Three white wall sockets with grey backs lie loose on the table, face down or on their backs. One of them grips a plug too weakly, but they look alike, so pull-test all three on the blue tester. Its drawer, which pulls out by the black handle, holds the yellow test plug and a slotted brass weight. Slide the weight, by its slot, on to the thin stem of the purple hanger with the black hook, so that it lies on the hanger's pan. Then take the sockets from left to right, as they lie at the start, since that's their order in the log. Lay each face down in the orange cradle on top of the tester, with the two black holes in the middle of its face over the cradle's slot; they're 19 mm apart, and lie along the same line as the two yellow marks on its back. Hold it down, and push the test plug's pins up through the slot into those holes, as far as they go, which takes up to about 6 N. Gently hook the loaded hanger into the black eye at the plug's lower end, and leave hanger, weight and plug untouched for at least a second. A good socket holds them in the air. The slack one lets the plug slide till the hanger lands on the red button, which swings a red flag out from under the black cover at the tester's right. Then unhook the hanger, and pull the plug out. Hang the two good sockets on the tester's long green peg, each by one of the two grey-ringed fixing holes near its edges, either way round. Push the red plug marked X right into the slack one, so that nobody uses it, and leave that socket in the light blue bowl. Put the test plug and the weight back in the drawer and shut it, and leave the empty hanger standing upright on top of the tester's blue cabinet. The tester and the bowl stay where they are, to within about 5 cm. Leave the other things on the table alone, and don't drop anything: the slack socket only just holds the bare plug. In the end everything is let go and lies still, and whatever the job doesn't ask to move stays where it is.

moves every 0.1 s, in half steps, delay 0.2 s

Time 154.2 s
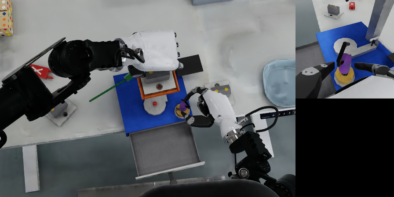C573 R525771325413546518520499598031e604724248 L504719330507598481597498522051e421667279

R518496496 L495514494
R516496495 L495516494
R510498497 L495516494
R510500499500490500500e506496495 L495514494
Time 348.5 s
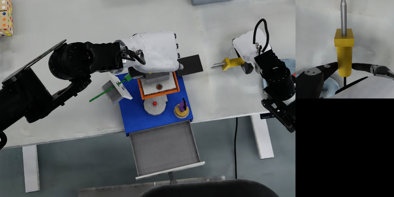C573 R564777360491600497473501596020e598697281 L504720330507598481597498523051e421667279

R487482491497502514490 L495514494
R485480491497502514490 L495514494
R485480489497500516490 L495514494
R485480489497500516490 L495514494
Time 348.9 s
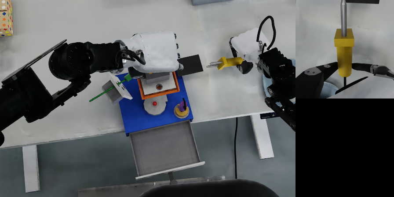C573 R559773358478597493474501597020e601696279 L504720330506598481597498523051e421666279

R487482489497502516490 L495514494
R491486493497500512490 L495514494
R489488491497500514490 L495514494
R485484491494502518490 L495514494e502488500
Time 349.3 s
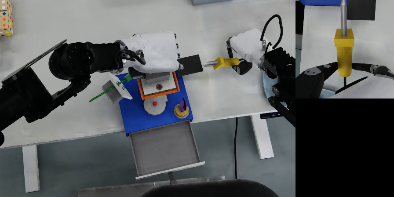C573 R556769355468594491474501596020e604695278 L504720330506598481597498523051e421665279

R483482488494502518490 L495514494e502486500
R485484489497502516490 L495514494
R483486488496502518490 L495514494
R483486488496502522490 L495514494
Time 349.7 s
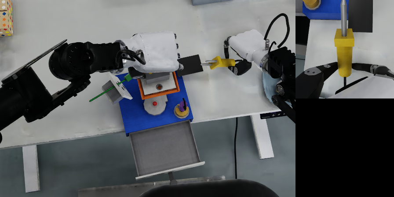C573 R552766354458590488475501597020e605695277 L504720330506598481597498523051e421664279

R481486488496502522490 L495514494
R489492491497502516490 L495514494
R487492489497500516490 L495514494
R483488488496502520490 L495514494
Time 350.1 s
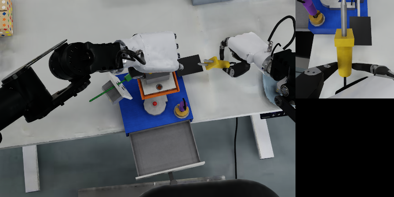C573 R548763352446583486476500597020e607696275 L504720330506598481597498523051e421664279

R483488488496502524490 L495514494
R489494491499502516490 L495514494
R491498491499502514490 L495514494e502488500
R481492486496502520490 L495514494e504488500
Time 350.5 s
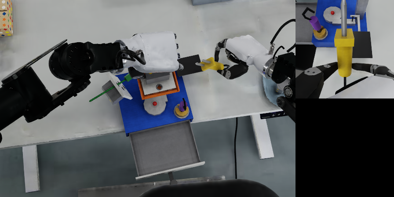C573 R545761349434573485477499597020e608698273 L504720330506598481597498523051e421663279

R479492484494502522490 L495514494
R485496489497500514490 L495514494
R485494489499500514490 L495514494
R481490488496500520490 L495514494
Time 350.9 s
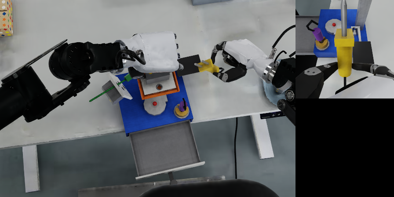C573 R541759347426565483478499597020e609700271 L504720330506598481597498523051e421662279

R477492484496500522490 L495514494
R481496486497502516490 L495514494
R481496486497500516490 L495514494
R477492486496500518490 L495514494
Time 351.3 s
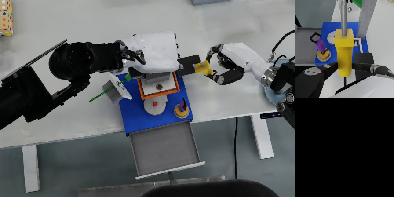C573 R537757344417553482478499598020e608703270 L504720330506598481597498523051e421662279

R477492486494500520490 L495514494
R477492484494500518490 L495514494
R479492484497500516490 L495514494e504490500
R479492484497500516490 L495514494e504488500
